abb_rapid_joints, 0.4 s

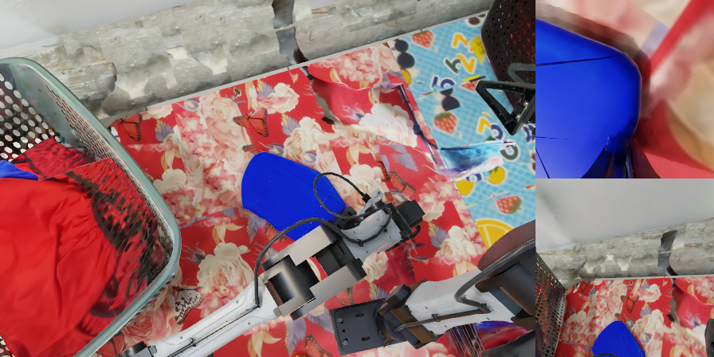R joints -57 99 94 -87 -71 -67, 299 -389 488, 79 52 -32, 38 -83 -42, 98. L joints -71 167 122 -52 -22 -20, 213 -201 19, 31 23 -92, -73 -56 -39, 9. Camera 58 1 1009, 30 -6 -95, -20 -98 0
T_ROB_R: MoveAbsJ [-57.4,99.5,93.5,-87.3,-71.1,-67.4], vmax, fine, tool0;
T_ROB_R: g_MoveTo 98.2;
T_ROB_L: MoveAbsJ [-70.7,167.2,121.6,-51.7,-22.2,-19.6], vmax, fine, tool0;
T_ROB_L: g_MoveTo 8.6;

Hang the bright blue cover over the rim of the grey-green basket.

T_ROB_L: MoveAbsJ [-69.3,152.2,118.5,-64.0,-22.3,-18.7], vmax, fine, tool0;
T_ROB_L: g_MoveTo 0.0;
